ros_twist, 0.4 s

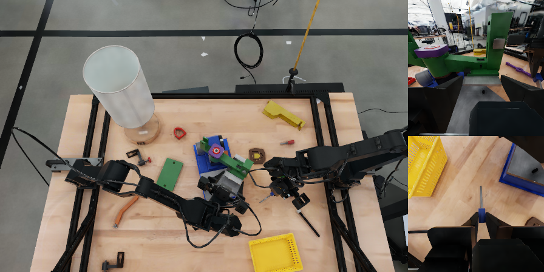R -51 -219 64, -22 32 -92, 83 55 -1, 11. L -14 -69 94, 83 -49 -27, -52 -85 -3, 68. Camera -271 15 1049, 40 1 -92, 1 -100 -1

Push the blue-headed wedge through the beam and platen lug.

right_twist: {linear: {x: 0.097, y: 0.022, z: 0.047}, angular: {x: -0.19, y: -0.04, z: 0.16}}
right_gripper: {position: 0.000}
left_twist: {linear: {x: 0.000, y: 0.000, z: 0.000}, angular: {x: 0.00, y: 0.00, z: 0.00}}
left_gripper: {position: 0.027}
